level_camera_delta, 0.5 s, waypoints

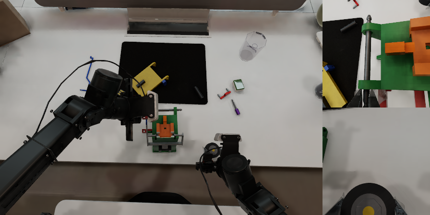R 173 697 108, -20 73 65, 98 21 7, 50. L -40 591 214, 64 73 22, 3 26 -96, 6. Camera 756, 0 94 35, 100 0 0

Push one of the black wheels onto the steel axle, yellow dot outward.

R471452552505510570459 L500500500500500500494
